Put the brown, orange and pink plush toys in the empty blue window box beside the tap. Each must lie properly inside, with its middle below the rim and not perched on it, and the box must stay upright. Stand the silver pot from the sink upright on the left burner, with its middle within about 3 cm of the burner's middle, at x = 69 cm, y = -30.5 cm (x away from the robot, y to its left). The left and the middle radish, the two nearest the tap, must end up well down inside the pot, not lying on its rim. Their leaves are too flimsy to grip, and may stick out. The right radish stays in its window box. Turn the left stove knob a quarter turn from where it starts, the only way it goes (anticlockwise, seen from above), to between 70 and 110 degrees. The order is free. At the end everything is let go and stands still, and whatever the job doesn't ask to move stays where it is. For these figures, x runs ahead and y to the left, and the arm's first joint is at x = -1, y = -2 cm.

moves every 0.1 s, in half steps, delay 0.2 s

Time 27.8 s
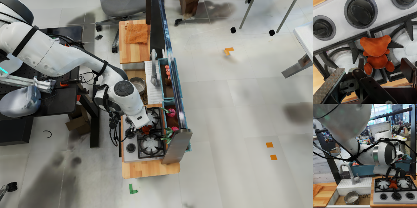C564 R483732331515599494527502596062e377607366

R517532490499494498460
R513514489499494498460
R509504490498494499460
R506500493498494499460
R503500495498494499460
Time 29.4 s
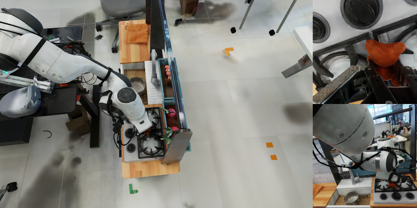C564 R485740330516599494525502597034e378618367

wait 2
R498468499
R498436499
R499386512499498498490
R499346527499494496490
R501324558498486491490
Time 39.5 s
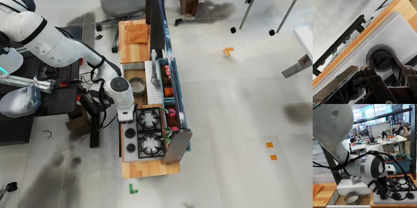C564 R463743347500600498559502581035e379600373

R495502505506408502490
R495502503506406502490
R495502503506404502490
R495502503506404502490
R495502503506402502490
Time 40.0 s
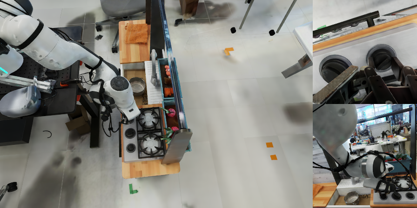C564 R463743347500600497512503599035e378600370

R495502503506402502490
R496502501505402503490
R496502501505408503490
R496502501505412503490
R496502501505426503490
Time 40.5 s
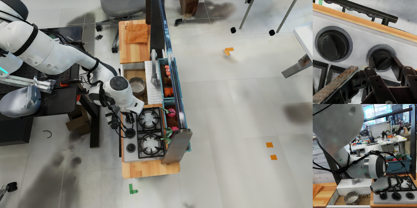C564 R463743347501600497455503589035e375601365

R496502499506438502490
R496502499506458502490
R496502499506474502490
R496502499506484502490
R496502499506490502490
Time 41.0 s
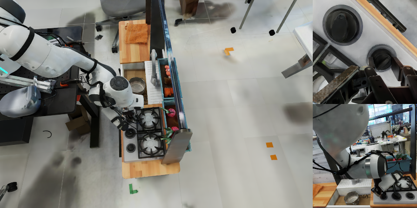C564 R463743347501600497425502566035e374602363

R496502499506492502490
R496502499506492502490
R496502499506492502490
R496502499506492502490
R496502499506494502514
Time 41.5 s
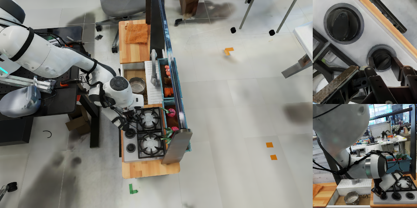C564 R463743347501600498423502564034e374602362

R496502499506494502513
R496502499506494502513
R496502501506494502507
R497498505506492502500
R499496510506492502500
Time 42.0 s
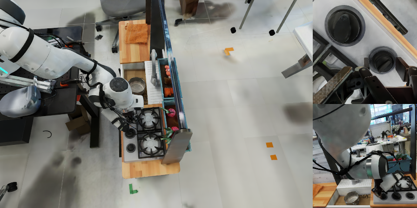C564 R462744346501600498424502565047e374603362

R499494512506492502500
R499494512506492502500
R499494512506492502500
R499494512506492502500
R499494512506492502500
R499464512506492502500
R499434512506494502500
R501400529505506503500
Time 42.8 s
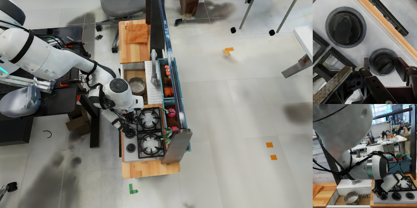C564 R462744346500600498423501563047e373602362

R500372548505518505500
R503394600508540510493
R503426646511560513493
R504464677512572516488
R507490688512578518494
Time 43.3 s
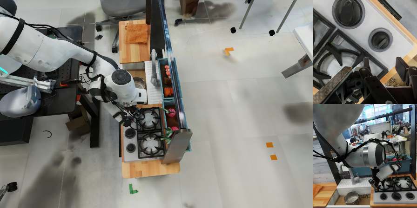C564 R467730352500600502429499570045e373596363

R507516680510578517491
R507534663508576517500
R503568623505558512500
R502598589504544509500
R501604552503528505500
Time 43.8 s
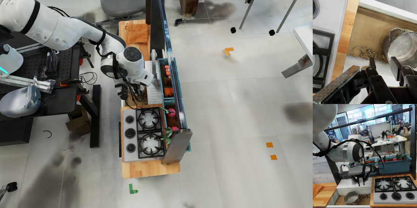C564 R470730387494599511465488593031e379595376

R503600528502518501500
R510568511501512498500
R514536502501510496500
R516510500499508496500
R515498500499508496500
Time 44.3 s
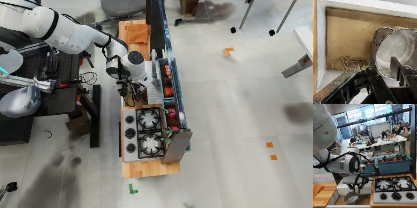C564 R468746397491599514477485596031e383605381

R512496503499508498500
R507498504499506498500
R505498505499506498500
R505498505499506498500
R505500503499506498500
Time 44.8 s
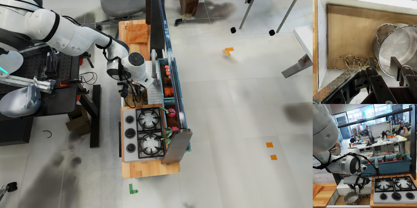C564 R470747396492599514478485596031e383607381

R505500503499506498500
R503500503499506498500
R503500503499506498500
R503500503499506498500
R503500503499506498500
R503500503499506498500
R503498503
R501498504
R498496501
R498496499
R497496497
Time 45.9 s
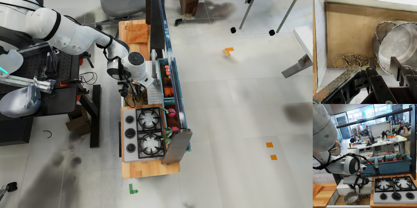C564 R470747397493599513480486597031e384608383

R496496499
R498494499
R498494499
R498494499
R498494499
R495520503
R493546504499502502500
R490568506
R494582509
R500578508
R506568508
R509544504502500501469
